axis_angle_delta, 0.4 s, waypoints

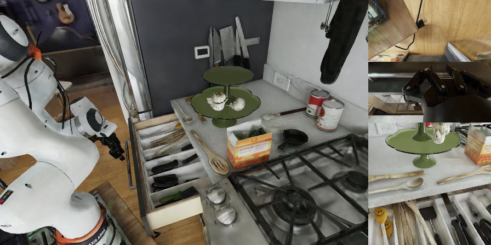R 253 332 -93, 23 -11 -97, 43 90 0, 50. Camera 44 -484 584, 50 66 -56, 75 -66 -11

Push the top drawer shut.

position: 5.8 -2.6 -0.3; rotation: -0.50 -0.02 0.87 1.1; gripper: 5.0
